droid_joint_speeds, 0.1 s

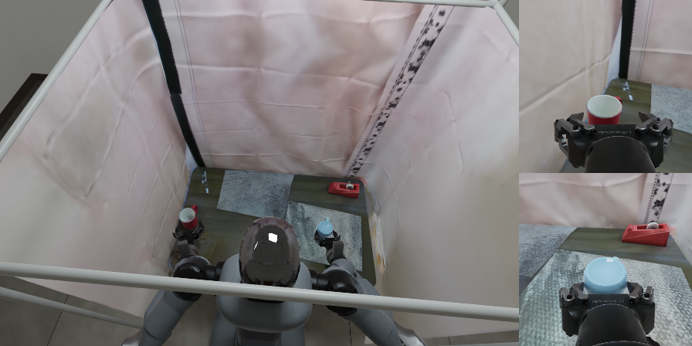R joints -111 39 25 126 46 -13 24, 365 -285 71, 81 8 -58, 9 -100 -1, 79. L joints 128 -62 -40 -131 -39 1 -28, 331 379 120, 88 24 -42, 29 -95 6, 101. Camera -187 18 1431, 53 3 -85, 8 -100 2

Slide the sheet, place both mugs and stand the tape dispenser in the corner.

[0.01, 0.01, -0.01, -0.03, -0.01, 0.02, -0.01, 0.63, 0.00, 0.00, 0.00, 0.01, 0.04, 0.01, -0.03, 0.00]
